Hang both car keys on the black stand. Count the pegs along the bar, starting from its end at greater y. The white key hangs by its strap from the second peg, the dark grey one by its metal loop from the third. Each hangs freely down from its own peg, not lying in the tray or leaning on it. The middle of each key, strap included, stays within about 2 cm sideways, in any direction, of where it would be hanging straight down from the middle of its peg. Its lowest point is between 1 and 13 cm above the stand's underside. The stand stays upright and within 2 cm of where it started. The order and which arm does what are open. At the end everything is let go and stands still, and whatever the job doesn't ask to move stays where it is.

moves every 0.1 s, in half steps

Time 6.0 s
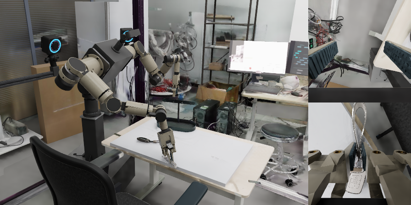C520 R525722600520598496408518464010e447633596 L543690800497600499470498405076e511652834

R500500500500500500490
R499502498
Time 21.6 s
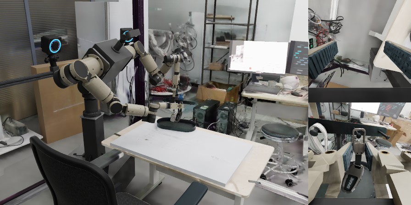C520 R549681722561529574579481442021e442650638 L543690800497600499470498405076e511652834

R507500508e511490496
R505504507
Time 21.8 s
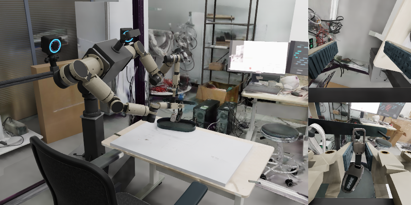C520 R550682722561529574579481442021e444649638 L543690800497600499470498405076e511652834

R505504509
R504500505
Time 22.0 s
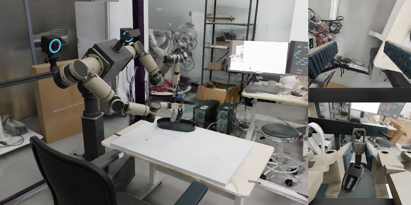C520 R551682723561529574579481442021e444648639 L543690800497600499470498405076e511652834

hold
hold
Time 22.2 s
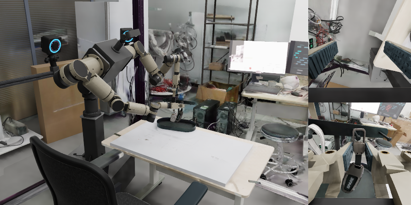C520 R551682723561529574579481442021e444647640 L543690800497600499470498405076e511652834

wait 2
R500502506
R502506512
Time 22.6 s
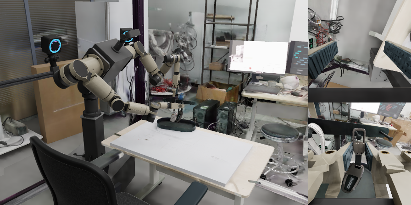C520 R551683724561529574579481442021e445647640 L543690800497600499470498405076e511652834

R503506514
R503506514
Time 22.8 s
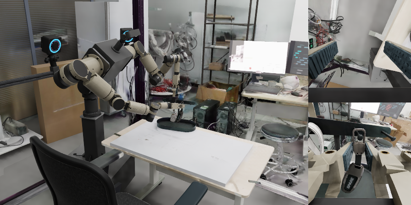C520 R551683726561529574579482442021e445646641 L543690800497600499470498405076e511652834

R501504508
hold
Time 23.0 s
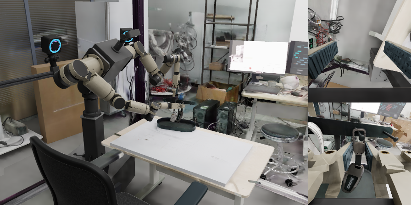C520 R551683726561529574579481442021e446645641 L543690800497600499470498405076e511652834

hold
hold
R500500500500500500518
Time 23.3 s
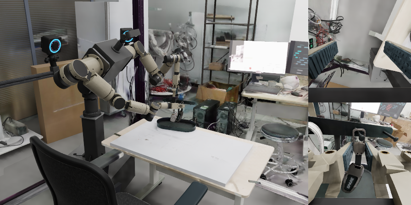C520 R551683726561529574579481442022e446645641 L543690800497600499470498405076e511652834

R500500500500500500518
R500500500500500500516
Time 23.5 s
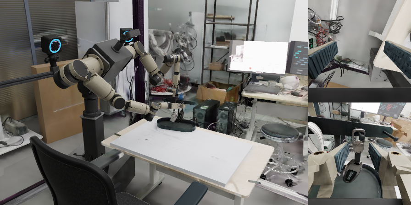C520 R551683726561529574579481442035e446645641 L543690800497600499470498405076e511652834

hold
hold
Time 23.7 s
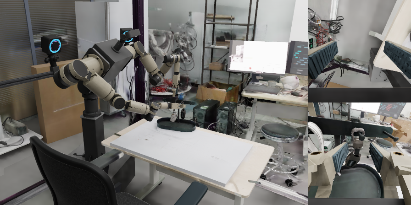C520 R551683726561529574579481442038e446645641 L543690800497600499470498405076e511652834

hold
hold
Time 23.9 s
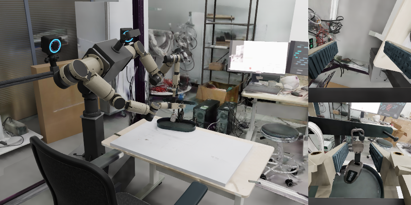C520 R551683726561529574579481442038e446645641 L543690800497600499470498405076e511652834

R490498489
R482494479
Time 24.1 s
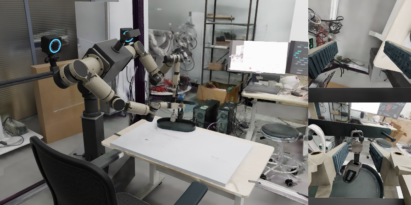C520 R551682725561529574579482442038e445647639 L543690800497600499470498405076e511652834

R464492458500500500505
R451488441500500500505
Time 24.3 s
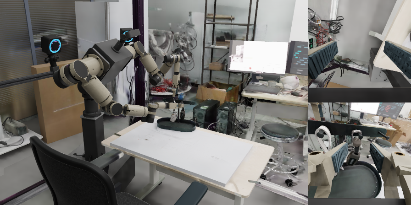C520 R547681721561528574579482441040e443651631 L543690800497600499470498405076e511652834

R446492439497500499507
R446490439498500501505
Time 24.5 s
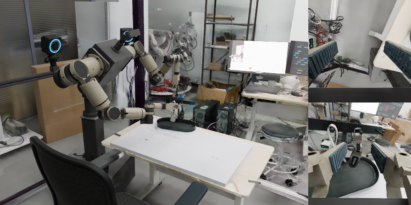C520 R540679713561529574579482441045e440654616 L543690800497600499470498405076e511652834

R461496450498500501505
R475496466e479510465
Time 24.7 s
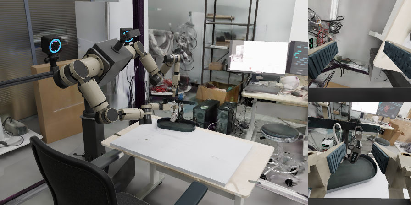C520 R536678708561529574579481442047e438654609 L543690800497600499470498405076e511652834

R488498485e485512493
R501500496
